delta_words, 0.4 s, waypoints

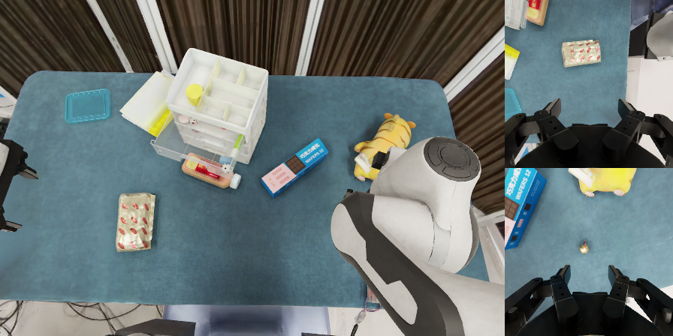R 251 691 156, 0 100 0, 94 0 -35, 58. L -409 531 147, 0 100 -1, -6 -1 -100, 85. Camera 846, 0 93 36, 100 0 0

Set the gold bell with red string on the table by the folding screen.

R left 2 tipaway 0 open 1 L right 0
